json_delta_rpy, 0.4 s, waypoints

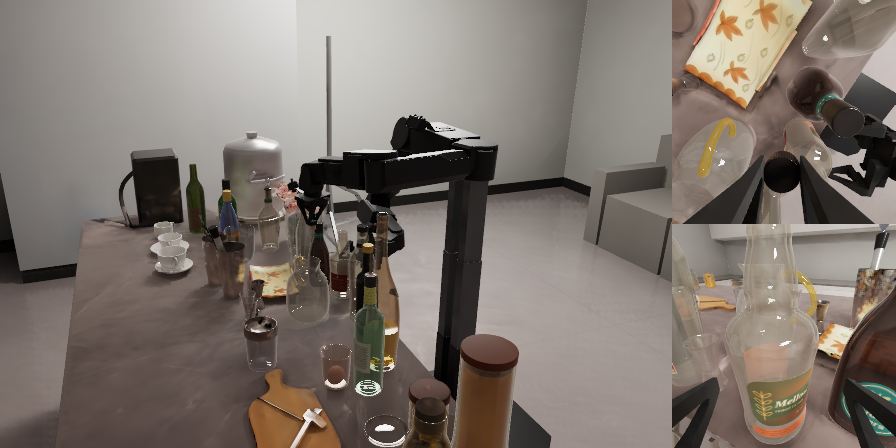R 322 12 101, 91 40 -5, 40 -91 0, 98. L 451 -19 249, 2 -11 -99, -89 -45 3, 27. Camera 1002 1680 887, -33 -88 -34, -94 35 0

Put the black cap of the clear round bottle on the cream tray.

{"right": {"position": {"x": -30.7, "y": -47.7, "z": 18.3}, "rotation": {"roll": -0.2, "pitch": -0.4, "yaw": -2.5}, "grip": 0.58}, "left": {"position": {"x": 46.6, "y": -26.8, "z": -57.4}, "rotation": {"roll": 3.5, "pitch": 3.4, "yaw": 1.4}, "grip": 0.12}}
